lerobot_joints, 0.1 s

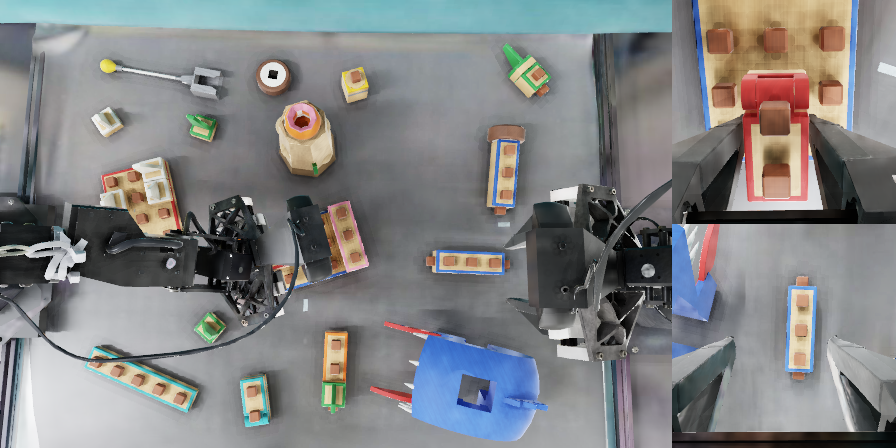R joints -1 -36 42 1 59 -2, 1 -217 209, -1 42 -91, 100 1 0, 50. L joints 1 9 30 8 24 -22, 19 67 51, 7 -24 -97, -95 -30 0, 31. Camera -13 -23 721, 12 0 -99, 2 -100 0
{"right_j1.pos": -1.4, "right_j2.pos": -36.2, "right_j3.pos": 42.2, "right_j4.pos": 1.4, "right_j5.pos": 59.1, "right_j6.pos": -2.5, "right_grip.pos": 76, "left_j1.pos": 0.7, "left_j2.pos": 8.8, "left_j3.pos": 29.6, "left_j4.pos": 7.7, "left_j5.pos": 23.6, "left_j6.pos": -22.3, "left_grip.pos": 47}

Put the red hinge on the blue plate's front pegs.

{"right_j1.pos": -1.4, "right_j2.pos": -36.2, "right_j3.pos": 42.2, "right_j4.pos": 1.4, "right_j5.pos": 59.1, "right_j6.pos": -2.5, "right_grip.pos": 75, "left_j1.pos": 0.8, "left_j2.pos": 8.9, "left_j3.pos": 29.9, "left_j4.pos": 7.7, "left_j5.pos": 23.3, "left_j6.pos": -22.2, "left_grip.pos": 0}
